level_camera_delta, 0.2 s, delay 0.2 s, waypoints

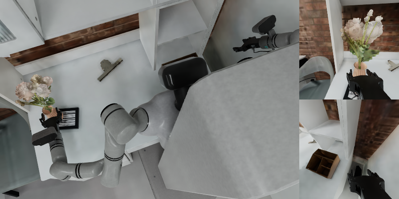R 438 984 639, -37 82 44, 75 -1 66, 64. L -472 1086 325, -40 34 85, 91 0 42, 64. Camera 1203, 0 94 34, 100 0 0

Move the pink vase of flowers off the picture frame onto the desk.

L499501501500500500460
